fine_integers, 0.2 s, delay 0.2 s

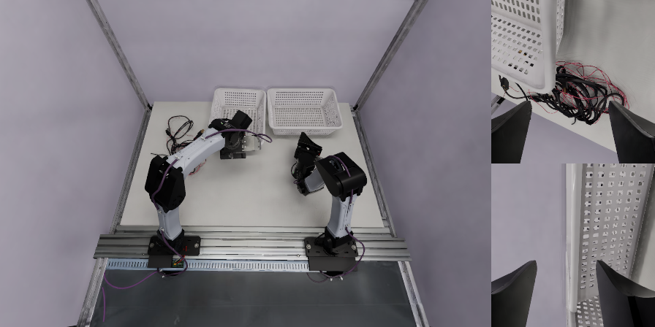R 448 -227 116, 93 -37 -5, -6 -2 -100, 57. L 376 117 163, 44 -1 -90, -90 -6 -44, 70. Camera -174 28 972, 50 0 -87, 1 -100 0
44822,-22737,11601,-10731,15140,-14766,5666,37620,11735,16310,-20299,19221,-4789,7038

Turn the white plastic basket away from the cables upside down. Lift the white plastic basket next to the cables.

44484,-22658,11897,-10467,15161,-14847,5596,38630,10369,16392,-19391,19774,-4843,6998
